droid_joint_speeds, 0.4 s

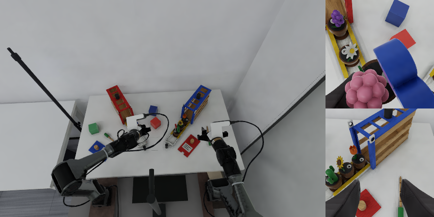R joints 6 43 -33 1 28 -1, 253 -270 227, 82 7 -56, 9 -100 0, 45. L joints -52 81 -57 38 45 -85, 292 89 180, 63 -7 -77, 12 -98 19, 45. Camera -150 -37 1032, 56 -1 -83, -4 -100 -2

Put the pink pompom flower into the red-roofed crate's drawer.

[0.00, 0.00, 0.00, 0.00, 0.00, 0.00, 0.50, -0.01, 0.20, 0.34, 0.31, -0.24, -0.51, 0.53]
